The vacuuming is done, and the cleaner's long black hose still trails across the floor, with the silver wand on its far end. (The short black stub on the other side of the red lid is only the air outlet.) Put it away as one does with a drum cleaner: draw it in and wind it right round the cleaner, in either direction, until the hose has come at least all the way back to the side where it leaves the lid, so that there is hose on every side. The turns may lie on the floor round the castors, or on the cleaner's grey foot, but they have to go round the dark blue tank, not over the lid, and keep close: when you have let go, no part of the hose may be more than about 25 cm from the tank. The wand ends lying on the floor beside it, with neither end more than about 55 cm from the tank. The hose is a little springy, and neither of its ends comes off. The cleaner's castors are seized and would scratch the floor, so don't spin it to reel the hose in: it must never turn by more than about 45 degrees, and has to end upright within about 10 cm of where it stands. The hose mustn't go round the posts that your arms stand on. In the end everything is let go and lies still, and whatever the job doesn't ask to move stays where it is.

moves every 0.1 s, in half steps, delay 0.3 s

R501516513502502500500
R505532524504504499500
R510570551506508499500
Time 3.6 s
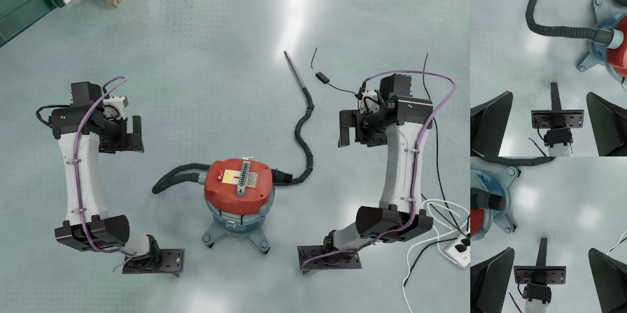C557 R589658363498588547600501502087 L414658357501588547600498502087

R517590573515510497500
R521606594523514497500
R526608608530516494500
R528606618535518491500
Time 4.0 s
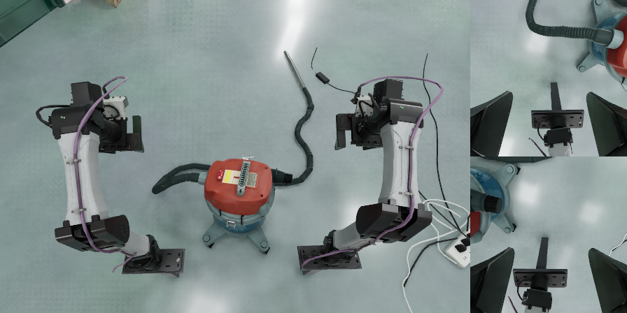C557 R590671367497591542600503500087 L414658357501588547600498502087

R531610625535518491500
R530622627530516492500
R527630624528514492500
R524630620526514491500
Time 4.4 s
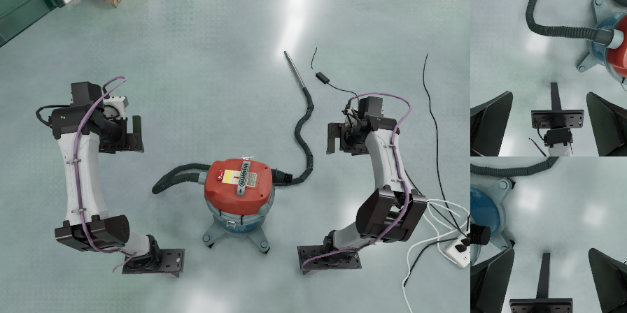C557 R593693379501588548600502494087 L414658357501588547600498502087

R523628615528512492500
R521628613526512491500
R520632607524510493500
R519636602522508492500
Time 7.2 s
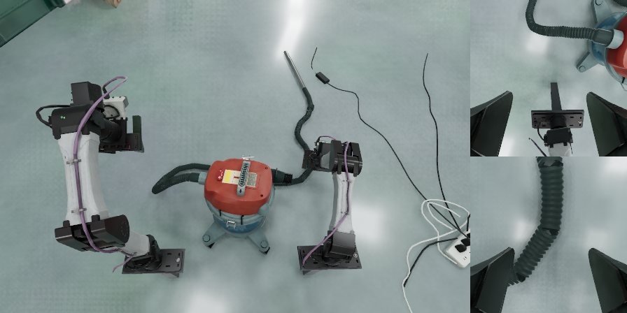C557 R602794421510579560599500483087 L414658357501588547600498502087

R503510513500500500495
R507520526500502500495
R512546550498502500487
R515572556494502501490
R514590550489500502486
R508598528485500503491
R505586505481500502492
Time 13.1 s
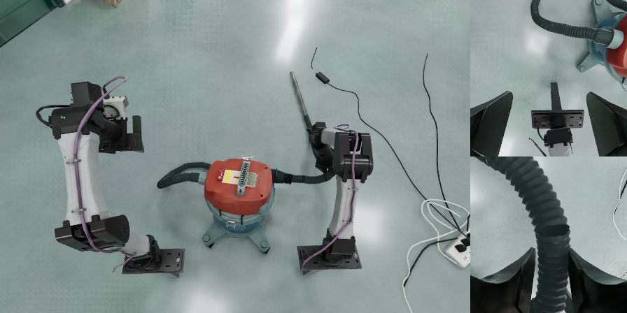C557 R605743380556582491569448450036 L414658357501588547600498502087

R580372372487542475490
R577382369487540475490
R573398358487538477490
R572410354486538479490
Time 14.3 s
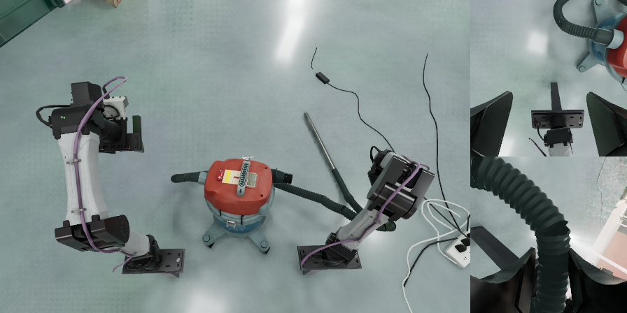C557 R629718308535565432522424439036 L414658357501588547600498502087

R569470359481510482490
R570468363479506481490
R569464394480500479490
R568462418480496477490
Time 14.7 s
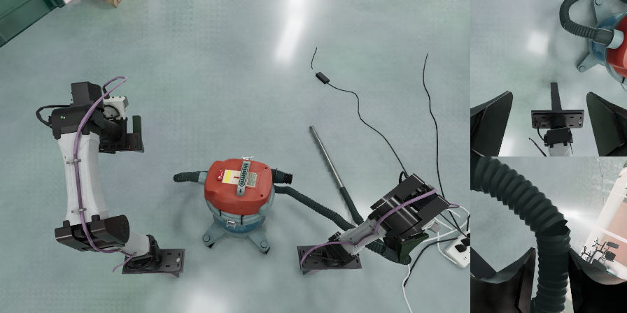C557 R632719282521562424512421439036 L414658357501588547600498502087

R565458454483492476490
R558456476485492476490
R552454486485494474490
R547454490485496474490
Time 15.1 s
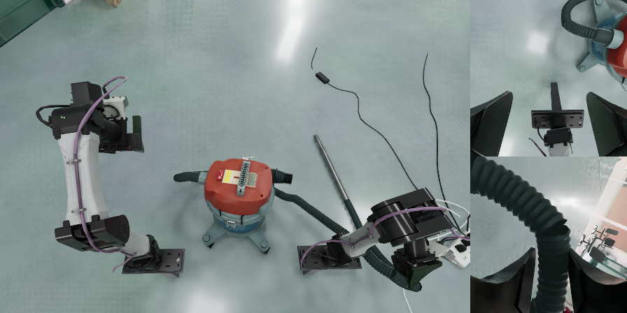C557 R635720268517560422512420441036 L414658357501588547600498502087

R543454489487498475490
R541454488487498475490
R537458489489500475490
R530464492490502479490
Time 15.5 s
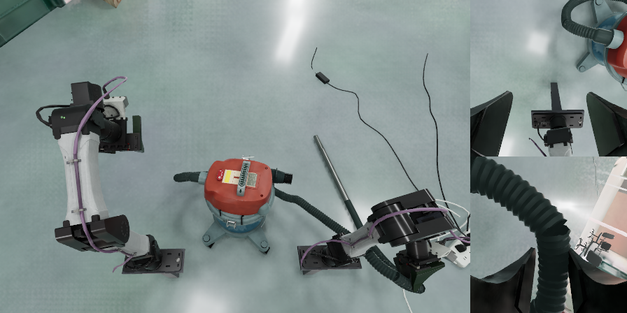C557 R636720268519559422514419443036 L414658357501588547600498502087

R524474495493502484490
R516484499496502489490
R508492500499500494490
R504498501
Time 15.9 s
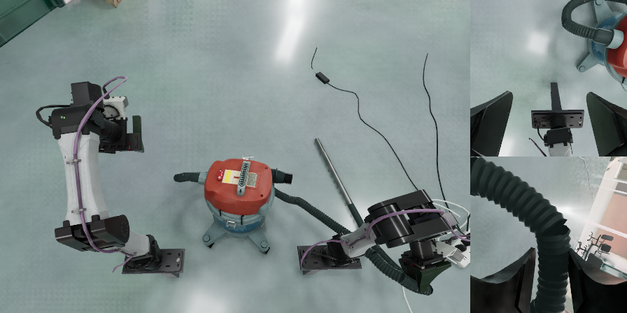C557 R640715267524554419507416446036 L414658357501588547600498502087

hold
hold
hold
hold
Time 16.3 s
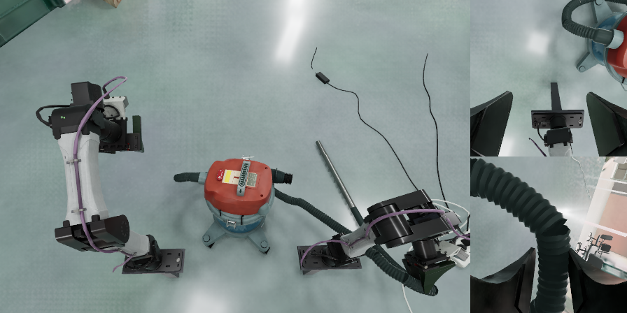C557 R641714266525552418505415447036 L414658357501588547600498502087

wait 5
R495518493506502501490
R491534484510502502490
R479574465523504505490
R468610450533502509490
R463642443544500513490
R474658448552494513490
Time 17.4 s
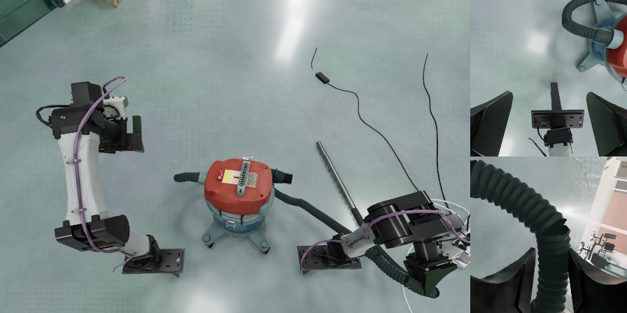C557 R640717263523554419502417445036 L414658357501588547600498502087

R487670456557490512490
R493682464561486511490
R498684471562482507490
R503682476563482501490
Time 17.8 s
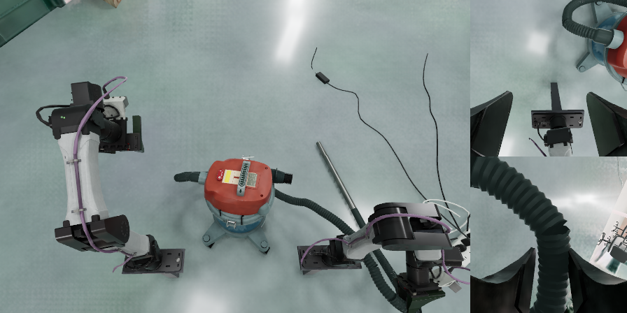C557 R631735250511570429500429430036 L414658357501588547600498502087

R505682485569480500490
R517680489572480497490
R520680494578480498490
R511682504585482502490
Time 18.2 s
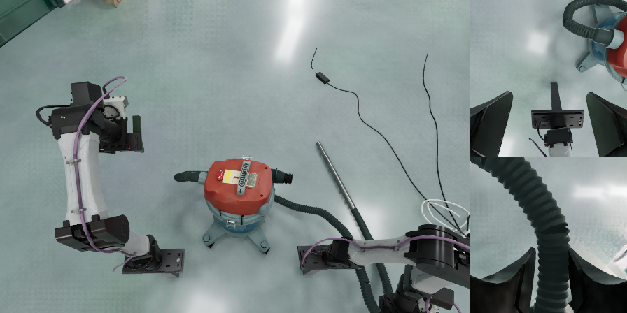C557 R624761240501586449503449414036 L414658357501588547600498502087

R501678525581482503490
R486672546576484506490
R476646577564486507490
R472622592554486505490
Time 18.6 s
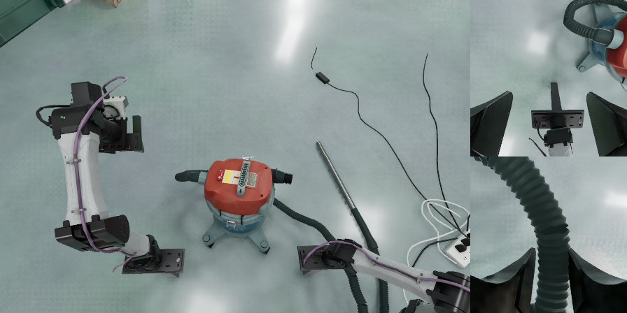C557 R628786227501596472503472404036 L414658357501588547600498502087

R473594599546490504490
R472584594540492502490
R472568594538494502523
R470556592536496502523
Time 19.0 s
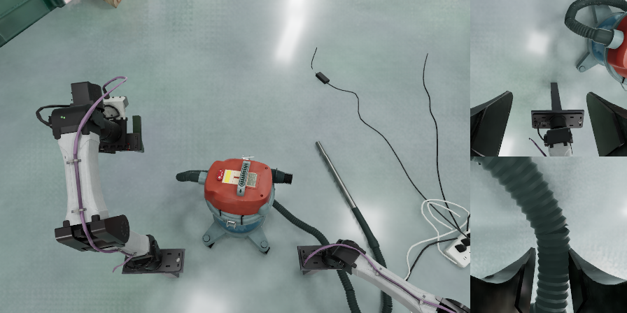C557 R628801225500599483507484402036 L414658357501588547600498502087

R473544590536496502521
R472540586535496501500
R470540584532496503500
R470540584532496503500
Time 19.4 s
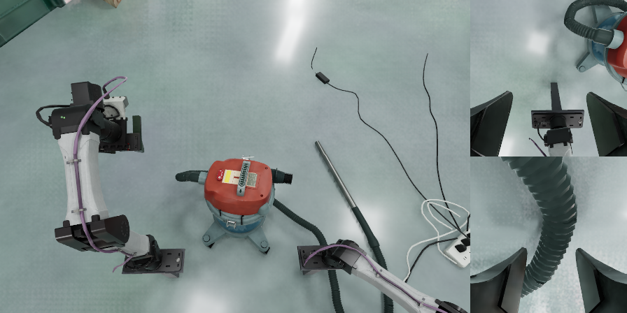C557 R629805226500599486508486401058 L414658357501588547600498502087

R469534577530498504500
R483502562522498501505
R494472546517498497505
R507426544515496495514
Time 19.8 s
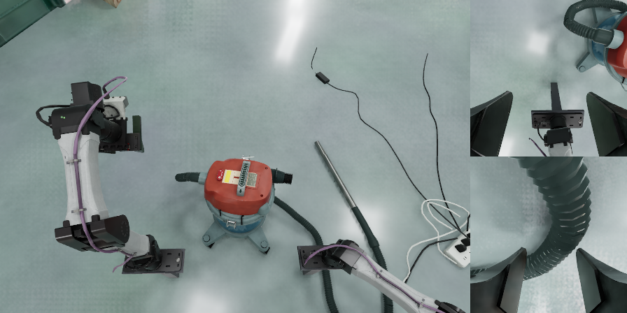C557 R626808231499600493509493401058 L414658357501588547600498502087

R524380540512494492511
R561354541505488487515
R591350544498482479509
R600380578498474479507
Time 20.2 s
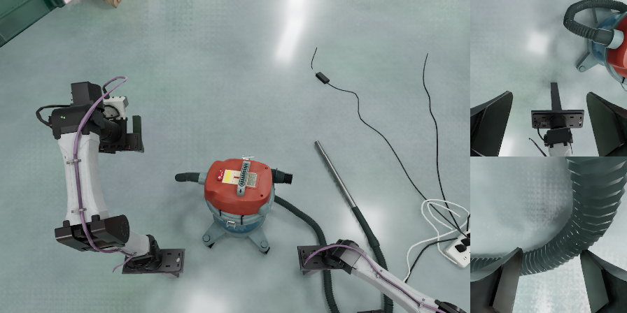C557 R621803240495600502510503401073 L414658357501588547600498502087

R588408615503470486500
R577434639504468491500
R572444644504470491500
R572448642502470488500
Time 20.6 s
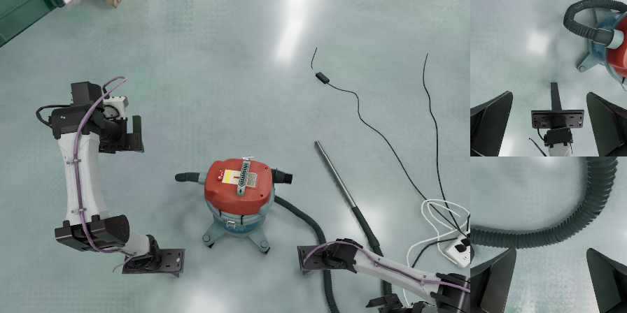C557 R634784251503600501528500404083 L414658357501588547600498502087

R575450640503472486500
R571454646503472484500
R564456651505472485500
R561460656505470485500
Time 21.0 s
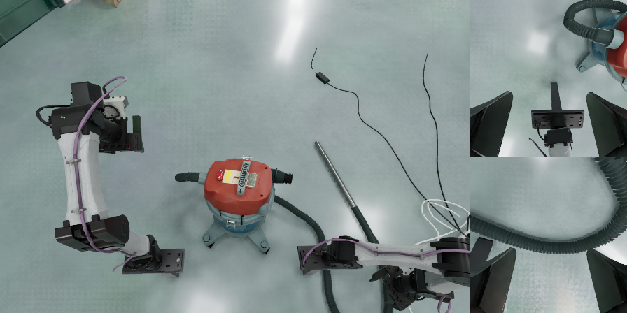C557 R643778275502600504550502414083 L414658357501588547600498502087

R562462660508470483500
R555464665510470482500
R543470666514468482500
R528476669515466485500
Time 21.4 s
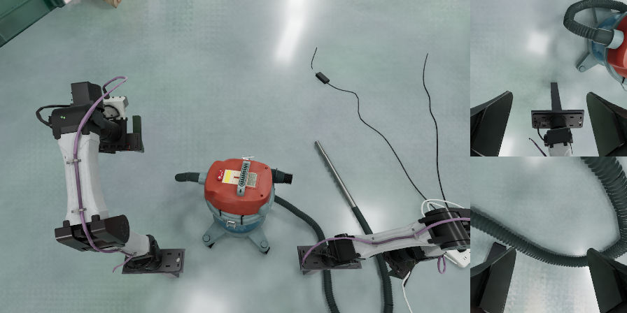C557 R648776300503600505569502428083 L414658357501588547600498502087

R521482672517464487500
R516490675519462490500
R506502673518460494500
R493512668517458495500
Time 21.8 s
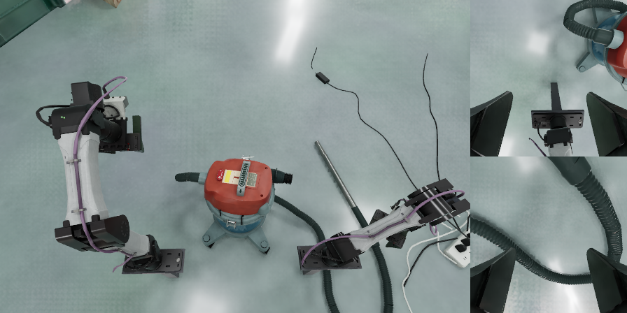C557 R651774326507599511585500447083 L414658357501588547600498502087

R487514667519456498500
R483516668521452498500
R482518670523448499500
R476522671523446497500
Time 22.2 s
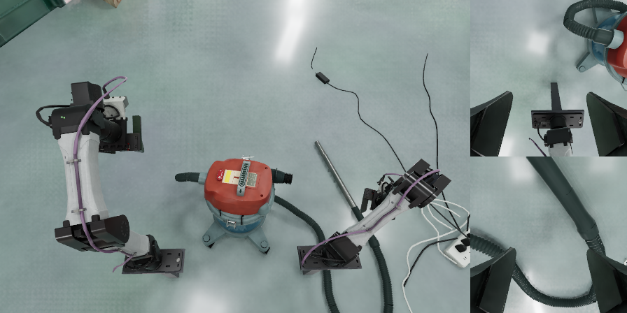C557 R650776352506598520595501469083 L414658357501588547600498502087

R468526671523444499500
R460526661523446499500
R458526651522448501500
R465520617518460500500
